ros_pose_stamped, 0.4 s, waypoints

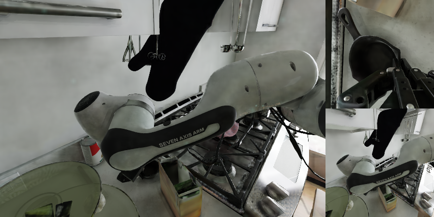R 628 338 45, -1 -35 -94, -18 92 -34, 7. Camera 274 561 503, 65 -62 -43, -69 -72 -1
pose: {position: {x: 0.6279, y: 0.3380, z: 0.0447}, orientation: {x: 0.086, y: -0.980, z: 0.178, w: 0.019}}
gripper: {position: 0.0072}

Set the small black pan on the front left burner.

pose: {position: {x: 0.6379, y: 0.3448, z: 0.0555}, orientation: {x: 0.080, y: -0.976, z: 0.203, w: 0.010}}
gripper: {position: 0.0002}
